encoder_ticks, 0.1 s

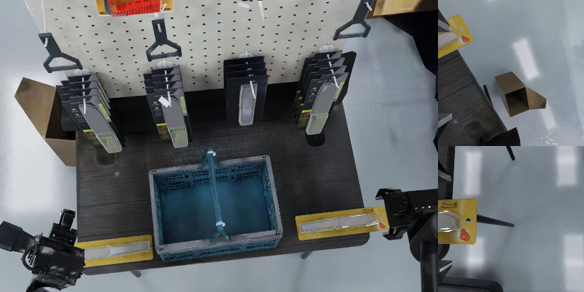R joints -11 -22 -7 -60 -113 19 -72, 415 -396 42, 8 12 -99, -100 0 -8, 86. L joints 9 48 -14 -109 109 -6 64, 426 393 181, 48 22 -85, 82 -45 34, 88. Camera 137 57 1412, 35 -4 -94, -10 -99 0
1921,1800,1966,1360,757,2262,1230,86,2146,2596,1884,811,3289,1984,2773,88

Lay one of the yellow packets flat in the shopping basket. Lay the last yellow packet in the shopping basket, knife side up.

1920,1800,1966,1361,757,2263,1230,86,2134,2579,1894,861,3340,1991,2782,87
